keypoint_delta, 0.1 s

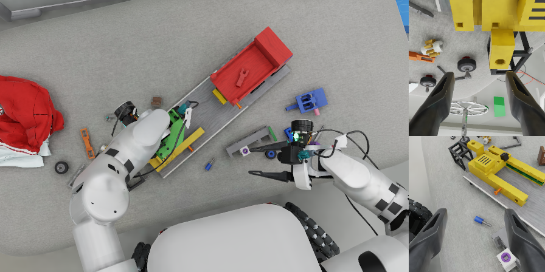R 109 860 29, -93 36 2, 6 9 99, 41. L -126 936 56, -29 93 -24, 65 1 -76, 38. Camera 1023, 1 100 9, 100 -1 0

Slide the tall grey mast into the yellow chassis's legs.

R518485517515528485510531485 L500500500497500503503500497
